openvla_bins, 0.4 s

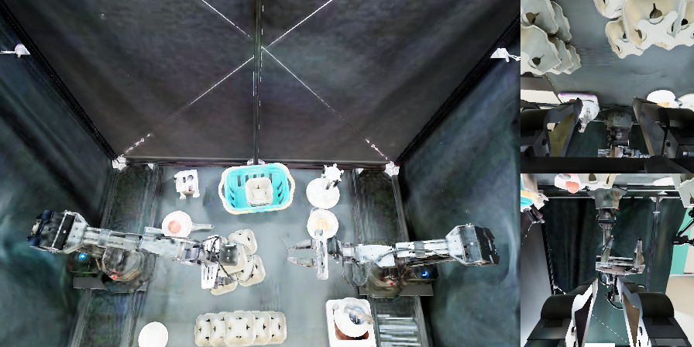R 96 247 1001, -100 -1 1, -2 90 -44, 23. L -86 296 1003, 60 43 68, 3 -86 52, 60. Camera 1254, 2 -44 -90

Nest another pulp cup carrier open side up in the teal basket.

128 128 128 128 128 128 93 110 199 110 105 149 146 255
